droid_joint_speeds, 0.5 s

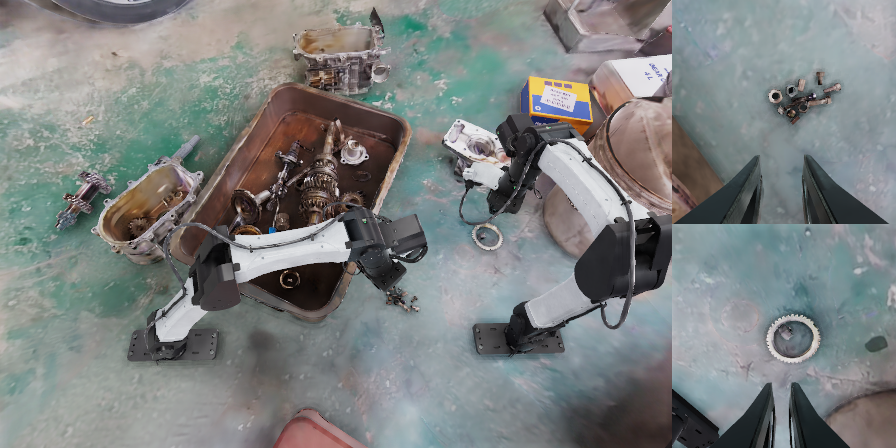R joints 9 90 78 -77 -1 -51, 271 -354 156, 1 2 -100, 86 -50 -1, 13. L joints -76 129 122 -67 2 -25, 119 -87 122, 3 -26 -97, -77 -62 14, 28. Camera -170 23 928, 47 0 -88, -2 -100 0

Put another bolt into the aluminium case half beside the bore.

[-0.12, 0.02, 0.01, 0.01, 0.02, -0.11, 0.89, -0.09, 0.52, 0.49, 0.07, -0.03, -0.09, 0.72]
